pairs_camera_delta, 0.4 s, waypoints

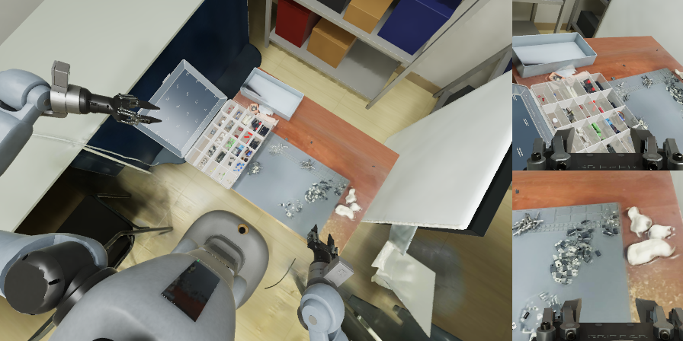R 233 212 749, 28 -34 90, 81 58 -3, 56. L -315 -180 680, 82 4 57, 32 79 -52, 60. Camera 896, -1 -18 -98

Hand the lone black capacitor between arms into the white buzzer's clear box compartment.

R: position x=-23 y=-30 z=+14 rotation rx=-6.1 ry=-4.1 rz=+6.7 grip=-16 | L: position x=+61 y=+22 z=+9 rotation rx=-7.2 ry=+2.5 rz=+2.6 grip=-17
